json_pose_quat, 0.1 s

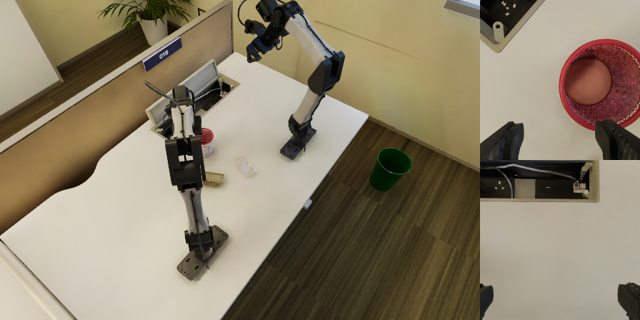R 273 -355 316, 48 1 -88, 0 -100 -1, 81. L 318 18 152, 28 -28 -92, -74 -67 -2, 46. Camera -343 553 1095, 36 -47 -81, -79 -61 0
{"right": {"position": [0.273, -0.355, 0.316], "rotation": [0.007, -0.969, 0.001, -0.245], "gripper": 0.081}, "left": {"position": [0.318, 0.018, 0.152], "rotation": [0.073, 0.893, -0.401, 0.189], "gripper": 0.046}}

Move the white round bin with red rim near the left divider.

{"left": {"position": [0.327, 0.005, 0.131], "rotation": [0.060, 0.900, -0.404, 0.154], "gripper": 0.045}}
